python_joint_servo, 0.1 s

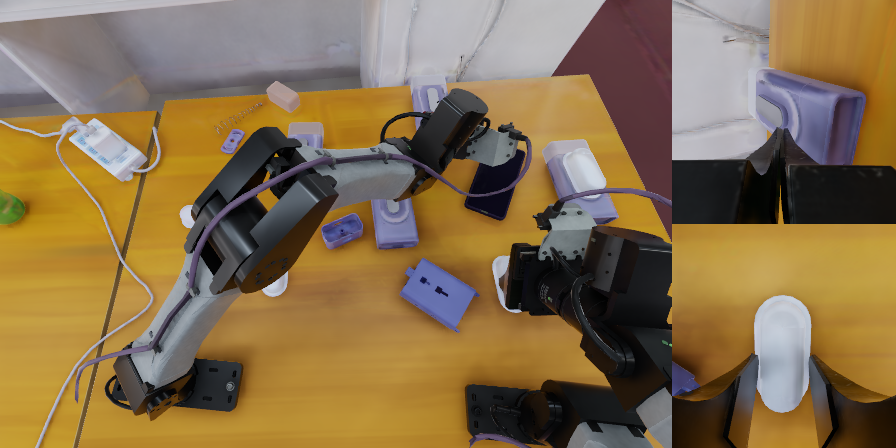R joints -1 45 15 -23 -4 -5, 198 -267 30, 62 6 -78, 10 -99 0, 41. L joints -47 142 102 14 -16 63, 503 -149 66, 80 -44 -41, -50 -10 -86, 0. Camera 54 -1 569, 39 8 -92, 8 -100 -5
right.servo_j([-0.019, 0.782, 0.269, -0.393, -0.076, -0.089])
right.gripper.move(0.041)
left.servo_j([-0.815, 2.471, 1.777, 0.250, -0.282, 1.098])
left.gripper.move(0.000)

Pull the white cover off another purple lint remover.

right.servo_j([-0.024, 0.762, 0.317, -0.468, -0.078, -0.095])
right.gripper.move(0.068)
